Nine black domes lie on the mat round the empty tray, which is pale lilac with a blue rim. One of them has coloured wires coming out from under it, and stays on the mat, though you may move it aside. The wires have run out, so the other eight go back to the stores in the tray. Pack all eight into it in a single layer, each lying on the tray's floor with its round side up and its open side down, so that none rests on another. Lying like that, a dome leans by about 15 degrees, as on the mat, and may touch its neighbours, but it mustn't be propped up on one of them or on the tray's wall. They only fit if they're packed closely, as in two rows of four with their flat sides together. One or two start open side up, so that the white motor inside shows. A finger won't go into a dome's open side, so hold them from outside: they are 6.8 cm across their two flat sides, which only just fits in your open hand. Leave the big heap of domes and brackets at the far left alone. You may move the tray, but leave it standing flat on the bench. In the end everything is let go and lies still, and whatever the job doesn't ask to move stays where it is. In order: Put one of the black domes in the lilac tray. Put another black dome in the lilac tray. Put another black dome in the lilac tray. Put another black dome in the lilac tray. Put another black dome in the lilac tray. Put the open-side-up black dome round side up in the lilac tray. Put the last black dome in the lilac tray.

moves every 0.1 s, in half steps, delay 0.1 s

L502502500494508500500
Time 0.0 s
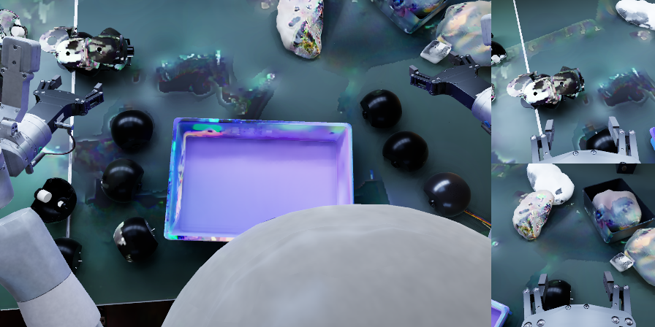C574 R587677347473558577594498534071e588672225 L427678337518558580598499479071e444673220

L504502498488518501500
L504502500484524505500
L508504500482528505500
L510506501482530505500e396450522
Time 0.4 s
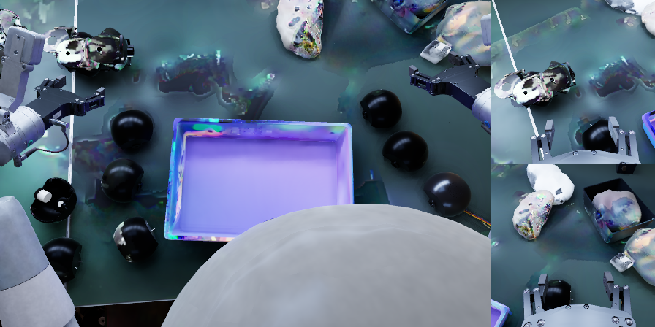C574 R587677347473558577594498534071e588672225 L429679337526564572595498468071e435670222

L510508501480530507500e396440524
L504512498479530513500
L510508501481530511500
L512508501481530509500
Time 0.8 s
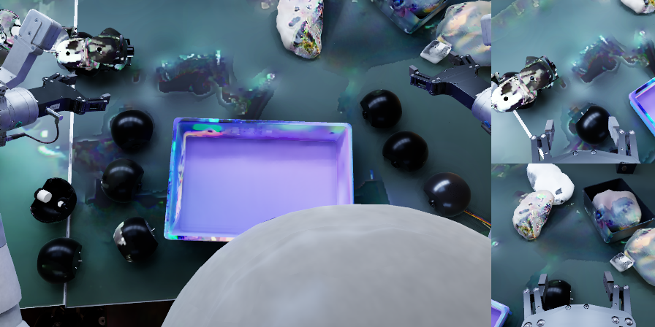C574 R587677347473558577594498534071e588672225 L432681336538576552584495446071e415658229

L510506501481530511500e439430544
L510506501483530513500e443424545
L502508500483530515500
L510506501483530515500
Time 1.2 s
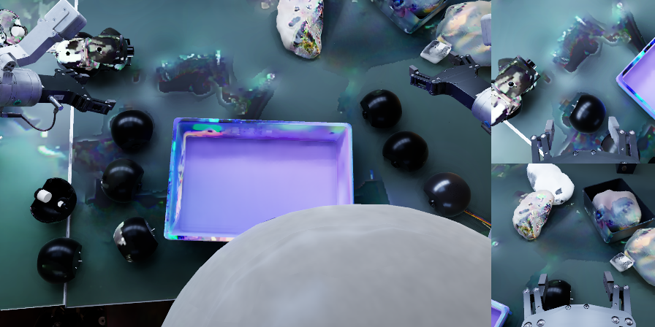C574 R587677347473558577594498534071e588672225 L435684335542585532570492429071e404645238

L508504500485530517500
L506504500487532517500
L504506502487530517500
L506504502487530517500
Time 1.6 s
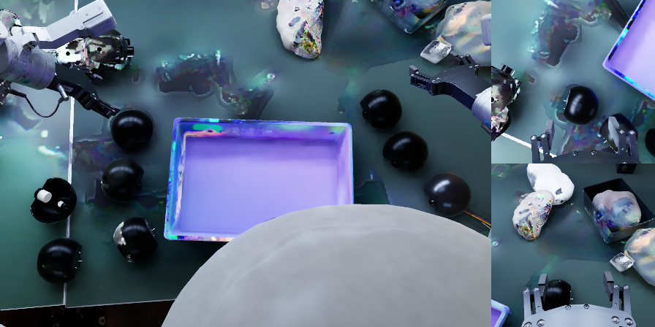C574 R587677347473558577594498534071e588672225 L438686335538592512552490415071e399630250

L508504502489530519500
L508504502491530519500
L510504503491530519500
L508504502491530521500
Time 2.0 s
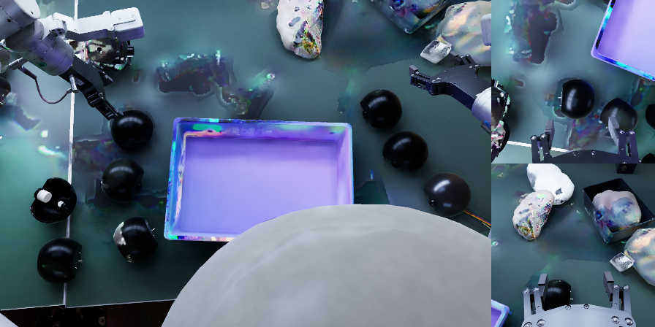C574 R587677347473558577594498534071e588672225 L440687334529596498536488407071e400617260

L510504503493532522500
L508502502495530520500
L508502502495530520500
L506502502495526518500
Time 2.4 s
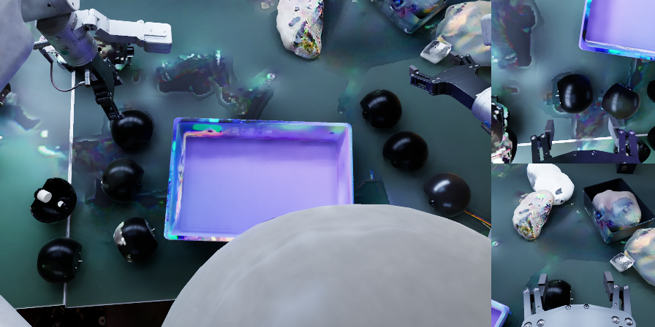C574 R587677347473558577594498534071e588672225 L442689334513598488516486402071e407606270

L504502502497522516500
L502518504499504510500
L504534506502490504500
L502542502500486500500e513502511
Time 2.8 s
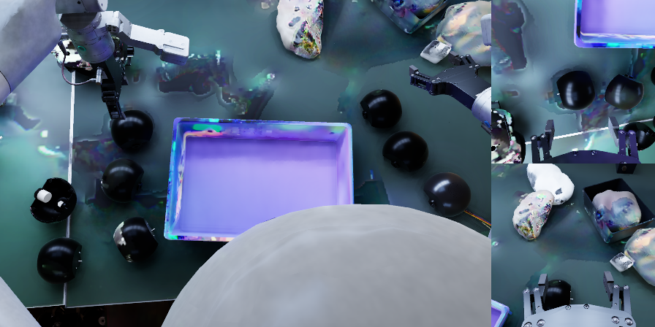C574 R587677347473558577594498534071e588672225 L443691335501599485506485401071e414601276

L504538500500486498500e513494511
L494528504500490502500
L496522502500492502500
L500520500500492502500
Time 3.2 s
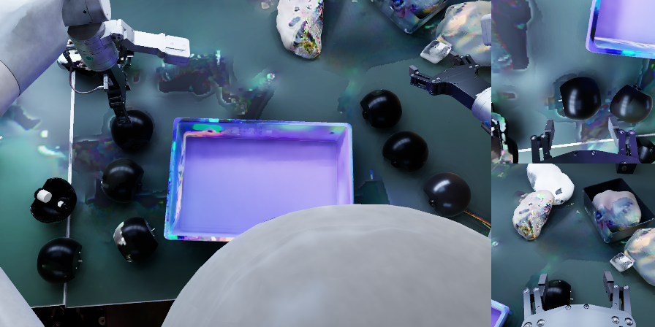C574 R587677347473558577594498534071e588672225 L444698335502599486515485402071e415602278

L502514498
L504512498500496498500
L502512500500494498500e508488506
L500512500500494500500e510486507
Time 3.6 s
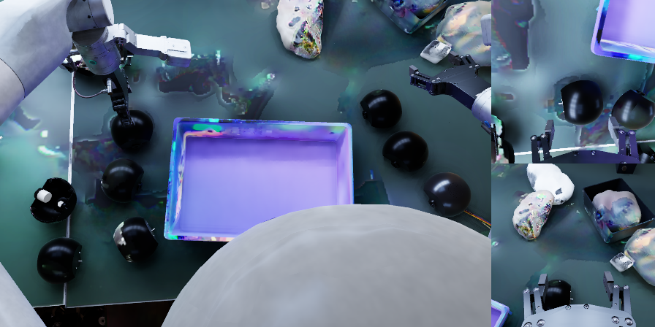C574 R587677347473558577594498534071e588672225 L444701335504599486519485403071e416603278

L494508504502496504500
L500510500500494500500
L500510498
L500506500
